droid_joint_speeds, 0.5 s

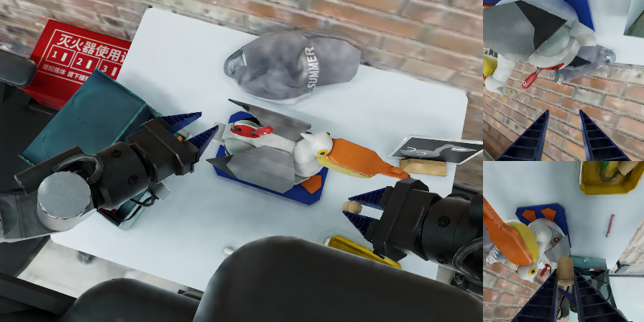R joints -17 -59 10 -139 -78 78 62, 275 -110 210, 16 50 -85, -98 16 -9, 22. L joints 4 77 -40 -132 128 -21 -29, 354 172 177, 75 -50 -43, 42 87 -26, 44. Camera 128 35 872, 25 8 -97, 29 -96 0

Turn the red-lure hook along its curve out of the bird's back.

[0.00, 0.00, 0.00, 0.00, 0.00, 0.00, 0.00, 1.00, -0.58, -0.21, -0.55, -0.09, 0.58, -0.50, 0.72, 0.60]
